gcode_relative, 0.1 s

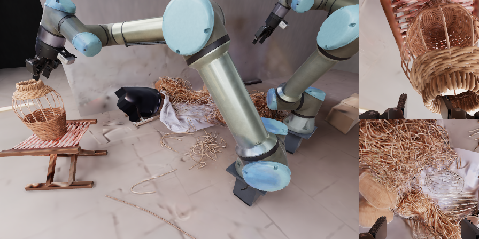R 375 -312 561, 48 1 -88, 0 100 1, 88. L 714 779 487, 49 40 -77, -63 77 0, 42. Camera -160 794 670, 65 -57 -50, -66 -75 0

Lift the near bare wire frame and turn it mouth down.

T2 G91 G1 X-1.8 Y-1.1 Z5.3 A0.0 B0.0 C0.0 S42.0
